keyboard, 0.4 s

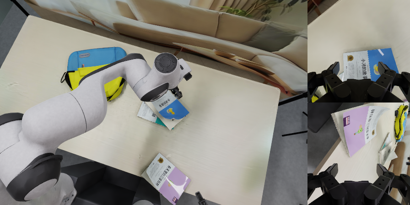R 205 904 -221, -31 65 70, -29 -76 58, 85. L 85 838 280, 15 99 9, 57 -1 -82, 85. Camera 1003, 0 97 24, 100 0 0

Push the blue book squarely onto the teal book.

R> a16 f18 s24 i9 e2 j5 L> d27 f42 w7 q3
